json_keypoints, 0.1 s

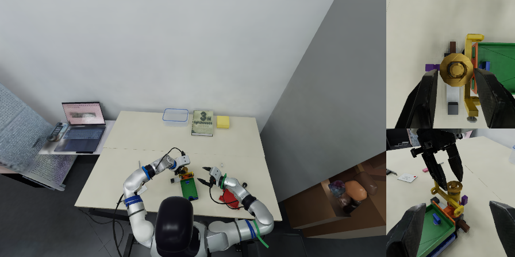R 291 -84 193, 42 87 -26, 90 -43 0, 60. L 336 17 144, 15 -47 -87, -96 -27 -2, 34. Camera -48 -63 1021, 62 3 -79, 2 -100 -2
{"right": {"points": [240.8, -188.1, 224.6, 254.7, -66.3, 193.6, 326.8, -100.8, 193.2]}, "left": {"points": [318.1, 73.8, 248.7, 310.7, 10.1, 143.8, 362.3, 24.6, 145.1]}}

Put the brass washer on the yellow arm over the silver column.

{"right": {"points": [241.0, -187.9, 224.7, 254.4, -65.9, 193.8, 327.1, -100.6, 193.3]}, "left": {"points": [318.1, 73.4, 241.5, 326.6, 14.4, 136.9, 345.9, 19.7, 137.3]}}
